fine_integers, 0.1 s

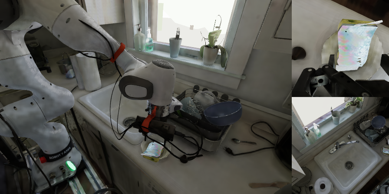R 307 -315 96, -5 1 -100, -46 89 3, 80. Camera 2 -584 589, 57 61 -55, 72 -69 -1
30746,-31546,9556,7310,-30063,-274,8019

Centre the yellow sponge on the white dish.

30515,-31652,9157,7191,-30036,-158,7922
